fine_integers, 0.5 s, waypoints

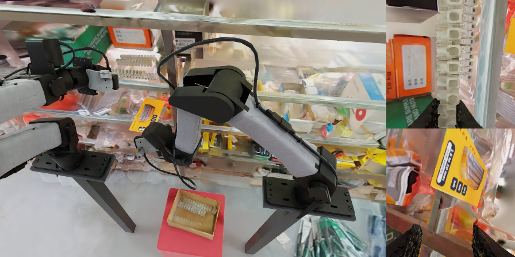R 222 138 596, 73 46 -50, 45 23 86, 45. L 266 292 821, 87 -25 -43, -45 -2 -89, 16. Camera -243 -64 1243, 61 10 -78, 16 -99 0
22185,13832,59641,12049,20631,12183,4536,26560,29202,82110,-14902,17014,-11995,1621

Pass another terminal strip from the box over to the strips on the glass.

22458,16020,58809,10846,19880,12838,4552,26566,29187,82130,-14894,17017,-11999,0
